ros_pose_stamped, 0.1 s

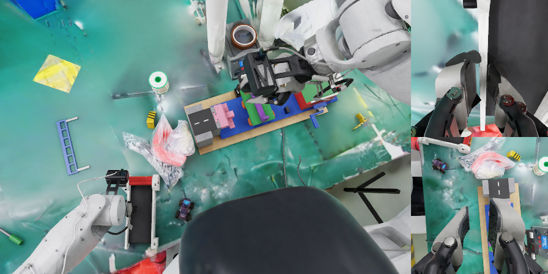R 381 -117 475, 0 71 -70, 100 0 0, 20. L 237 288 34, 0 0 -100, -24 -97 0, 7. Camera 193 25 1044, 21 -5 -98, -25 -97 0
right_pose: {position: {x: 0.3813, y: -0.1171, z: 0.4751}, orientation: {x: -0.653, y: -0.653, z: -0.270, w: 0.273}}
right_gripper: {position: 0.0201}
left_pose: {position: {x: 0.2373, y: 0.2883, z: 0.0343}, orientation: {x: -0.993, y: 0.120, z: -0.001, w: 0.002}}
left_gripper: {position: 0.0071}

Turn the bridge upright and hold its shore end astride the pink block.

right_pose: {position: {x: 0.3814, y: -0.1169, z: 0.4752}, orientation: {x: -0.653, y: -0.653, z: -0.269, w: 0.274}}
right_gripper: {position: 0.0198}
left_pose: {position: {x: 0.2374, y: 0.2875, z: 0.0413}, orientation: {x: -0.993, y: 0.119, z: -0.001, w: 0.001}}
left_gripper: {position: 0.0000}
